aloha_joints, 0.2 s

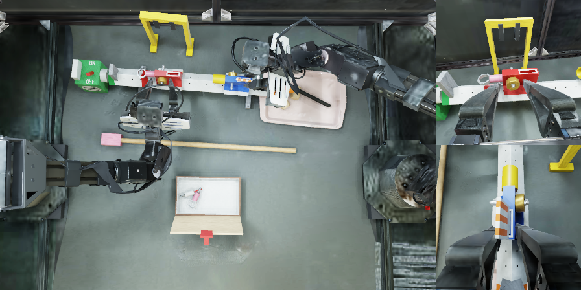R joints -42 6 25 42 34 -66, 231 -74 113, 3 61 -80, 100 -7 -2, 14. L joints 3 22 35 87 75 -144, 227 129 103, 97 -6 -23, -6 -100 0, 35. Camera -1 4 897, 10 -1 -99, 0 -100 1
[0.052, 0.378, 0.606, 1.515, 1.312, -2.522, 0.60, -0.730, 0.103, 0.435, 0.727, 0.599, -1.152, 0.23]

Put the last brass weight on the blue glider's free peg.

[0.052, 0.378, 0.606, 1.515, 1.312, -2.522, 0.54, -0.730, 0.103, 0.435, 0.727, 0.599, -1.152, 0.00]
